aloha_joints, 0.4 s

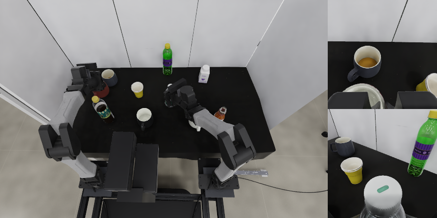R joints 27 97 59 17 -8 -3, 429 -60 124, 76 55 -35, 59 -81 0, 58. L joints 6 101 82 -19 15 0, 484 310 149, 79 -18 -59, -10 -98 16, 7. Camera -95 -45 934, 48 2 -88, 1 -100 -2
[0.102, 1.763, 1.434, -0.335, 0.254, 0.000, 0.10, 0.477, 1.693, 1.027, 0.302, -0.144, -0.056, 0.78]

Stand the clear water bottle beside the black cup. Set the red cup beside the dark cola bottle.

[0.245, 1.651, 1.309, -0.355, 0.362, 0.095, 0.00, 0.558, 1.581, 0.872, 0.353, -0.083, -0.029, 0.23]
